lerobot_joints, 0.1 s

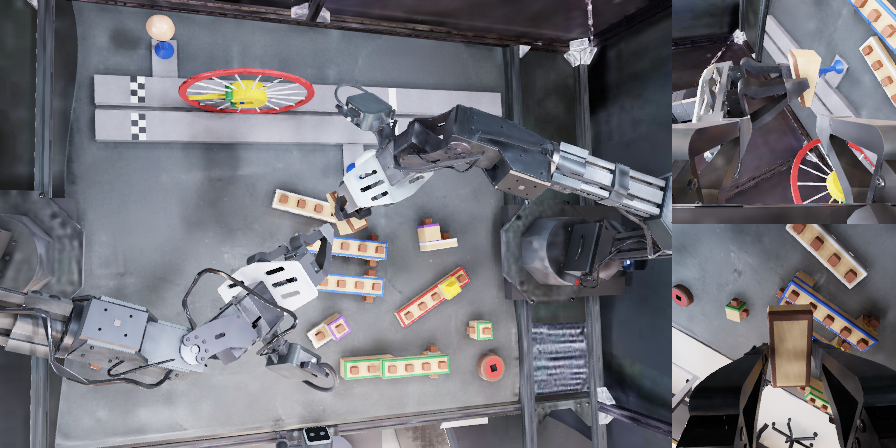R joints -19 10 -2 20 70 43, 63 -12 195, -26 29 -92, 36 -86 -37, 31. L joints -20 -13 30 62 51 9, 18 60 266, 48 -70 -53, -22 49 -85, 49. Camera -4 197 870, 7 -27 -96, -2 -96 27
{"right_j1.pos": -18.6, "right_j2.pos": 10.2, "right_j3.pos": -2.3, "right_j4.pos": 20.4, "right_j5.pos": 70.3, "right_j6.pos": 42.7, "right_grip.pos": 48, "left_j1.pos": -19.9, "left_j2.pos": -13.2, "left_j3.pos": 30.0, "left_j4.pos": 62.1, "left_j5.pos": 51.0, "left_j6.pos": 8.7, "left_grip.pos": 76}

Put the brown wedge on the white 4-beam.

{"right_j1.pos": -16.4, "right_j2.pos": 17.0, "right_j3.pos": -7.9, "right_j4.pos": 13.7, "right_j5.pos": 76.1, "right_j6.pos": 31.0, "right_grip.pos": 0, "left_j1.pos": -15.3, "left_j2.pos": -22.0, "left_j3.pos": 33.3, "left_j4.pos": 45.4, "left_j5.pos": 52.8, "left_j6.pos": 8.6, "left_grip.pos": 79}
